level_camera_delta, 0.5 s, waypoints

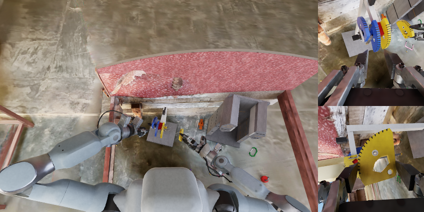R 145 1174 305, -72 32 62, 24 95 -21, 66. L -73 1052 315, 50 82 29, 79 -29 -54, 29. Camera 1549, 0 91 40, 100 0 0

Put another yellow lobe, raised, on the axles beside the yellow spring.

R461479531497508521459 L500500500500500500501
